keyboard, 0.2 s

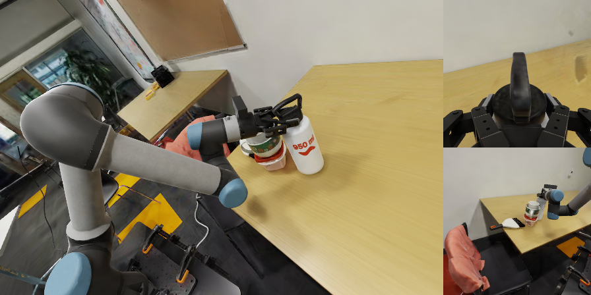R 7 392 538, 93 35 14, 16 -1 -99, 64. Camera 628, -32 56 76, 87 50 0

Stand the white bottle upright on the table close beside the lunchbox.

> x40
